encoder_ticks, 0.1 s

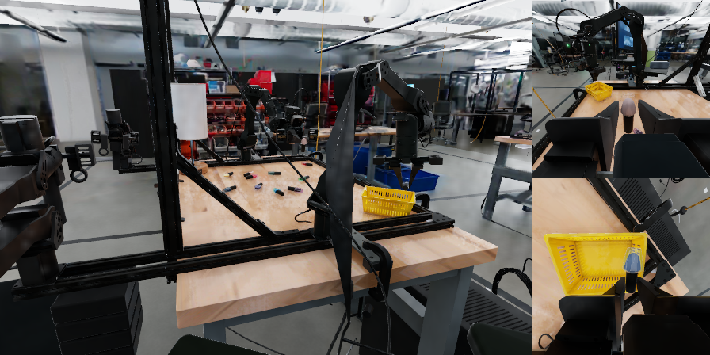R joints -71 99 74 -63 6 -29, 306 -378 99, 6 -9 -99, 73 -67 10, 15. L joints 26 101 47 46 26 4, 132 -11 186, -2 -99 -13, -100 2 1, 26. Camera -321 -1032 351, 27 92 -27, 96 -28 0
1244,3176,2894,1335,2112,1720,15,2342,3200,2579,2573,2340,2091,26

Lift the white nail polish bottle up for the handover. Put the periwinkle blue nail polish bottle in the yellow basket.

1248,3172,2888,1339,2113,1718,0,2345,3203,2578,2575,2338,2094,0
